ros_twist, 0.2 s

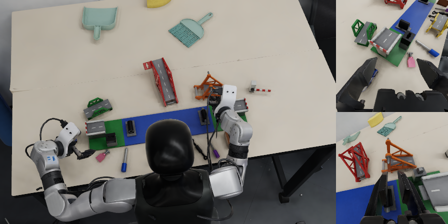R 376 -183 81, 85 15 -50, -2 -94 -33, 18. L 258 262 65, 42 -67 -62, -82 -57 5, 85. Camera -355 48 1332, 48 -5 -87, -10 -100 0

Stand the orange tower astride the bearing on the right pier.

right_twist: {linear: {x: -0.001, y: -0.003, z: -0.001}, angular: {x: 0.00, y: 0.00, z: 0.00}}
right_gripper: {position: 0.018}
left_twist: {linear: {x: 0.000, y: 0.000, z: 0.000}, angular: {x: 0.00, y: 0.00, z: 0.00}}
left_gripper: {position: 0.085}
